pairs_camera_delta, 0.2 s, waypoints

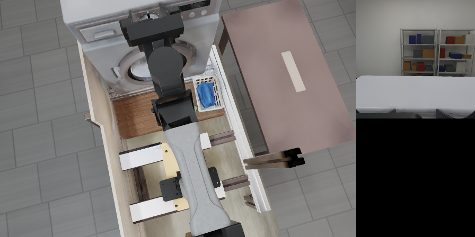R -71 -239 523, -27 -96 8, 96 -27 6, 64. Camera 933, 0 -23 -97

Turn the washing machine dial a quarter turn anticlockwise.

position x=+2 y=+12 z=+49 rotation rx=-8.7 ry=+2.5 rz=+0.4 grip=-1
